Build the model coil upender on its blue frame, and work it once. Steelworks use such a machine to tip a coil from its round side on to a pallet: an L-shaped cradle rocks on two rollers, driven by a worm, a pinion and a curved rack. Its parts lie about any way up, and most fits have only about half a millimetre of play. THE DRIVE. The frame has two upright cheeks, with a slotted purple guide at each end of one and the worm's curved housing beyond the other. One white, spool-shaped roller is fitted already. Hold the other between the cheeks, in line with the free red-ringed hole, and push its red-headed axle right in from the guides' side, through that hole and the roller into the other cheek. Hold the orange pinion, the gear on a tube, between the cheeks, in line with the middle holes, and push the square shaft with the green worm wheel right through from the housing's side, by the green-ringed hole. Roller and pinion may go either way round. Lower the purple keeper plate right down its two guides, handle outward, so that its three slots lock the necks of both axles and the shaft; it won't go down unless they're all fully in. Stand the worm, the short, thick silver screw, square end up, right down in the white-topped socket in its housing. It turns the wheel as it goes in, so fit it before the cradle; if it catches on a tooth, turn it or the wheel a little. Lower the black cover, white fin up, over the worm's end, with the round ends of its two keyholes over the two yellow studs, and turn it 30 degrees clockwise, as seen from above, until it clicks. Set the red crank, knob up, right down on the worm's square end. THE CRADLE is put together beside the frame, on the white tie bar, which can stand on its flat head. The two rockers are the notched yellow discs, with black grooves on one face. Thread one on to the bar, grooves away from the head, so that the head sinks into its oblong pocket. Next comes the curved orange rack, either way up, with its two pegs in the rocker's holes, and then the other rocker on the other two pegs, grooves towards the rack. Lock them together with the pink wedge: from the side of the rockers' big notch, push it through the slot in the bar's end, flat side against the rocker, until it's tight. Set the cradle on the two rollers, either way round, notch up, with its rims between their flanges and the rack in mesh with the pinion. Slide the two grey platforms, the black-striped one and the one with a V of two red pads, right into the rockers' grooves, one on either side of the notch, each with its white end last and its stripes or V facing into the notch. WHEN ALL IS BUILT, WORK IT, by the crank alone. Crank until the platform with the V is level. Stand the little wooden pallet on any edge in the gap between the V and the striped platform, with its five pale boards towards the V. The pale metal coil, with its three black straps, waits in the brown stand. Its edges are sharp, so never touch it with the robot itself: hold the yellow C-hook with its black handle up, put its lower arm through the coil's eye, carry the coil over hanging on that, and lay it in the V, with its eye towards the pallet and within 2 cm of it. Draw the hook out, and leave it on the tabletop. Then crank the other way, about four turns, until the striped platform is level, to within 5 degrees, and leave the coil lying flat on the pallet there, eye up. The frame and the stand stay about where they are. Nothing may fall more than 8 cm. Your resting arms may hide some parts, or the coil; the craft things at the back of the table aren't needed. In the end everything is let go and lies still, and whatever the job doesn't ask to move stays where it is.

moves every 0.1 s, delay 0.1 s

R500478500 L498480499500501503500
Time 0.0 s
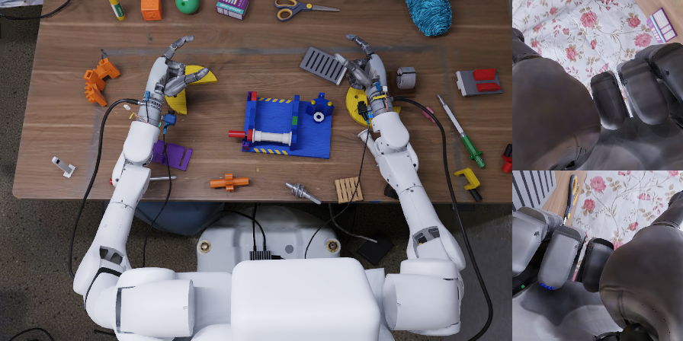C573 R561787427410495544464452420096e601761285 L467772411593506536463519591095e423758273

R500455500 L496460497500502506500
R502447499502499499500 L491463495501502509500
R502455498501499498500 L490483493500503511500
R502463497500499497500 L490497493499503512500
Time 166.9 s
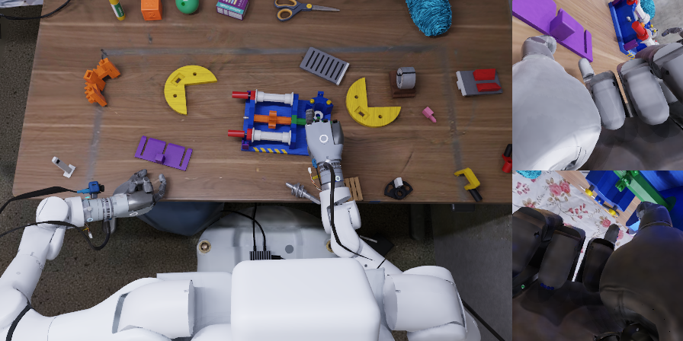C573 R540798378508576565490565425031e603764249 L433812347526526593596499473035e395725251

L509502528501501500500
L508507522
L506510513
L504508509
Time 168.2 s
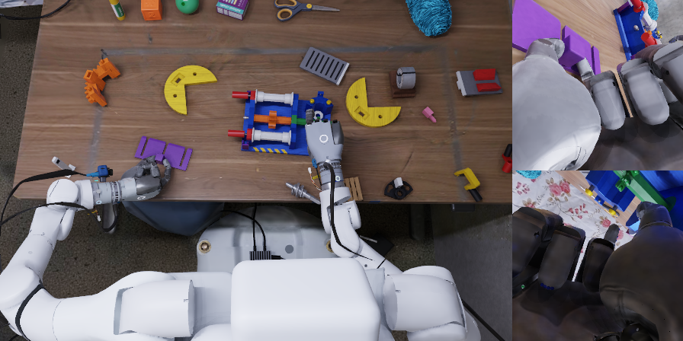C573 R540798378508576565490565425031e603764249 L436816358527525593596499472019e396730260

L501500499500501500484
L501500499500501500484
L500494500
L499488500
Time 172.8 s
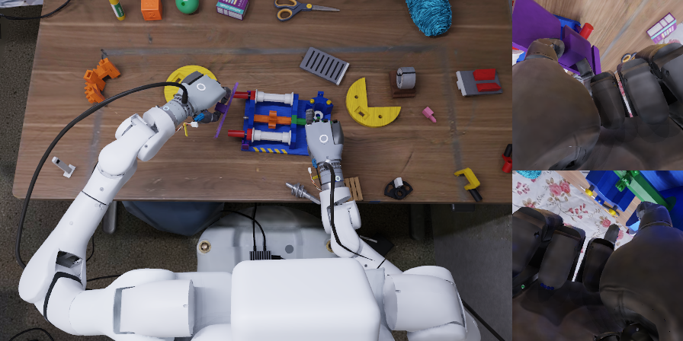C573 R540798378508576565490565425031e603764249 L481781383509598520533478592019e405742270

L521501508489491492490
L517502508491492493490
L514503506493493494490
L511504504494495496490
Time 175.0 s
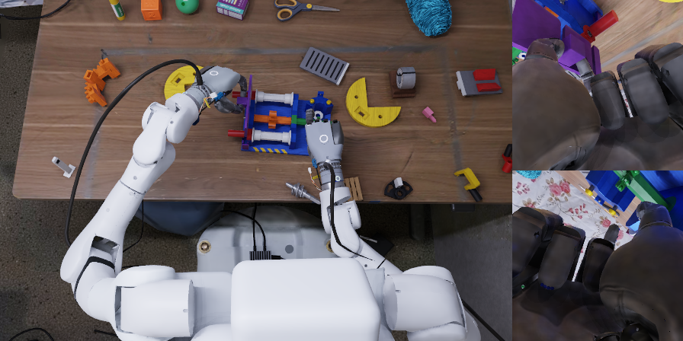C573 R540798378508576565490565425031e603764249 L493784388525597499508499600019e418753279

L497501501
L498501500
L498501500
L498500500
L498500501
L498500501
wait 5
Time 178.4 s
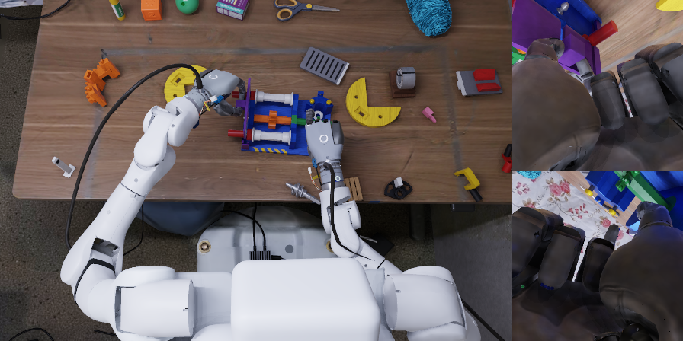C573 R540798378508576565490565425031e603764249 L492788388525597499508499600019e418754277

L500508500
L500509500
L500509500
L500506500
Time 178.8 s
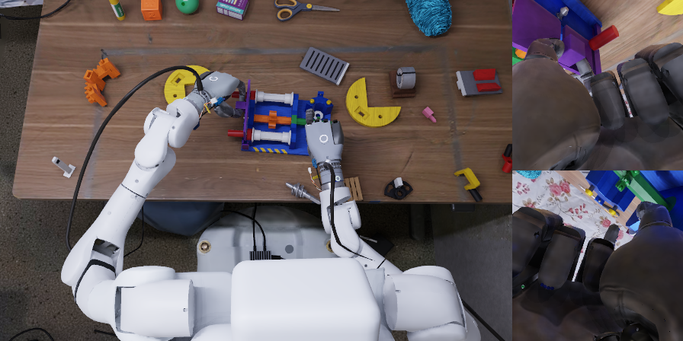C573 R540798378508576565490565425031e603764249 L492791388525597499508499600019e418754277

L500503500
hold
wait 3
L501501500499500499490
L501502500499500497490
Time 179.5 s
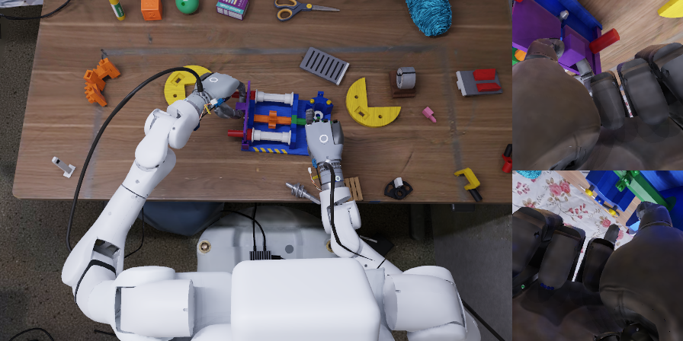C573 R540798378508576565490565425031e603764249 L492792388525597499508499600019e418754277

L500503500500500497490
L500503499500500497490
L501503499
L501504499
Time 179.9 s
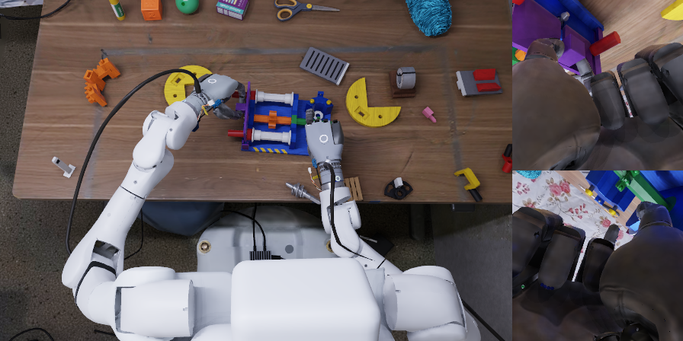C573 R540798378508576565490565425031e603764249 L492794388528596499507499600019e418754276

L502504499
L502505499
L502505499
L502505499
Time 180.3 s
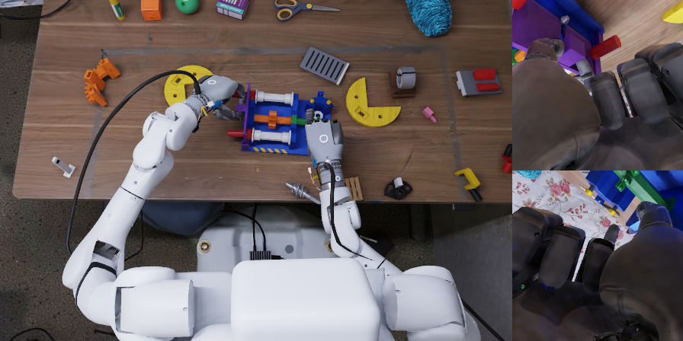C573 R540798378508576565490565425031e603764249 L492795388528596499507499600019e419755275

L502505499
L501505499
L502505499
L502505499500501501490
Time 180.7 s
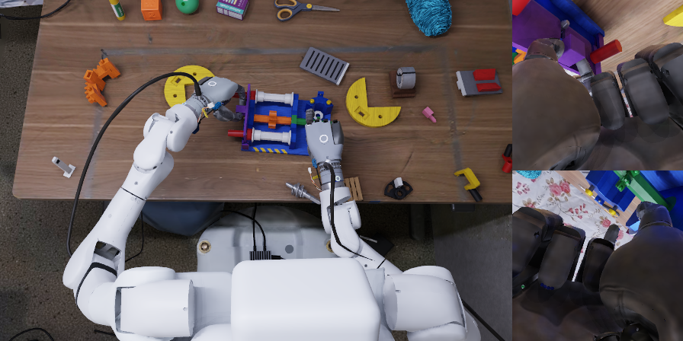C573 R540798378508576565490565425031e603764249 L492797388528596499507499600019e419755275

L502506499
L501505500500500502490
L501505499
L501504499500500502490
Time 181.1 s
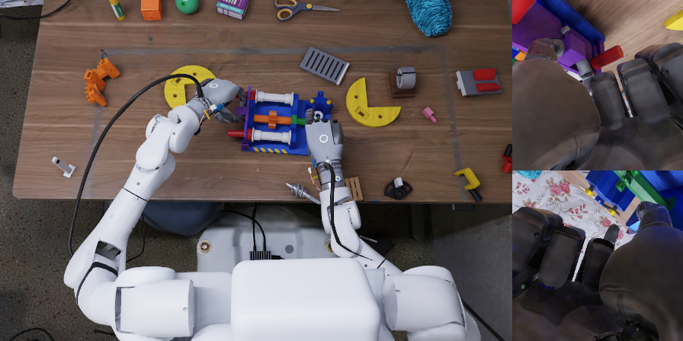C573 R540798378508576565490565425031e603764249 L492800388526596499508499600019e419755275

L501505500
L501506500
L500506500
L500505500
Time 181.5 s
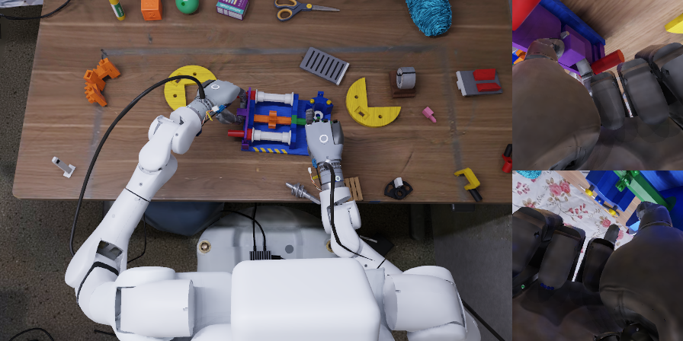C573 R540798378508576565490565425031e603764249 L493802388525597499508499600019e420756276

L500505500
L500505500
L500503499
L500503499
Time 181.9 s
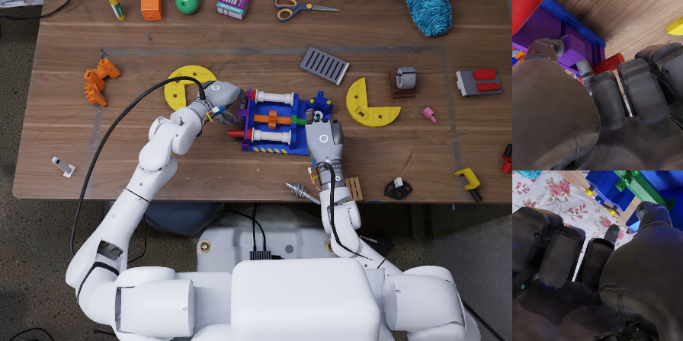C573 R540798378508576565490565425031e603764249 L493803388525597499508499600019e420756275

L500503499
L500503499
L500503499
L500503499
L500503499
L500503499
L500503499
L500503499
L500503499
L500503499
L500503499
L500503499500500500514
L500503499500500500507
L500503499
hold
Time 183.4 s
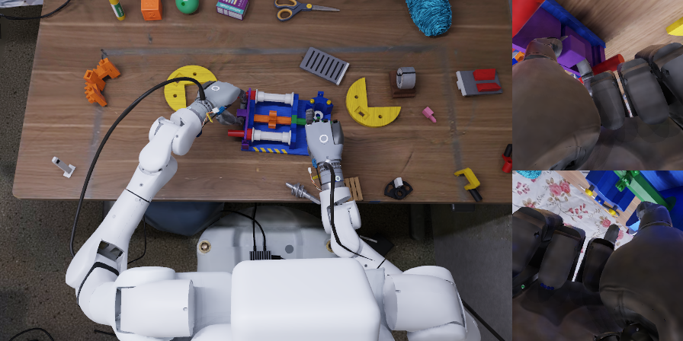C573 R540798378508576565490565425031e603764249 L493803388525597499508499600023e420756275

hold
hold
L500501500500500500513
L500500500500500500513
L500500500500500500507
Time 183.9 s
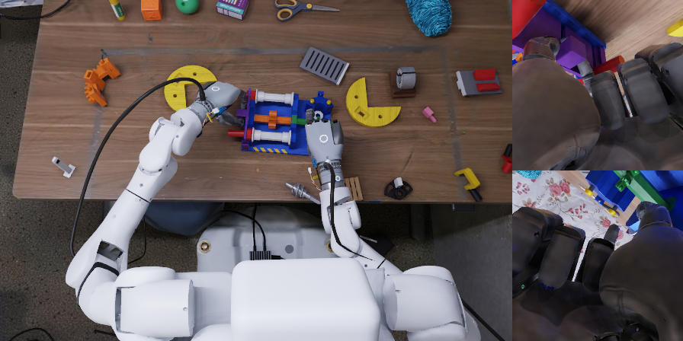C573 R540798378508576565490565425031e603764249 L493804388525597499508499600030e420756275

hold
hold
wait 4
L498492500
L496485500
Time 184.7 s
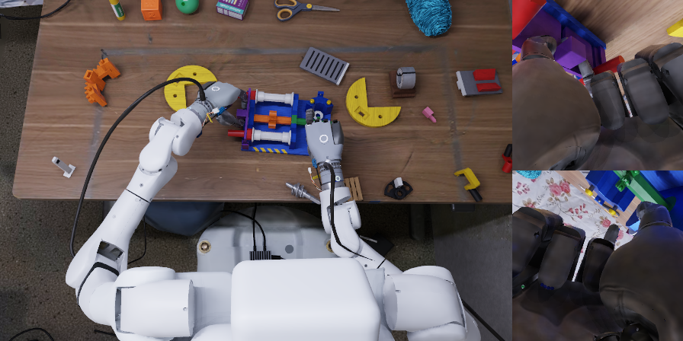C573 R540798378508576565490565425031e603764249 L493803387525597499508499600034e420756275

L491470503
L488461504
L491471505
L496487504
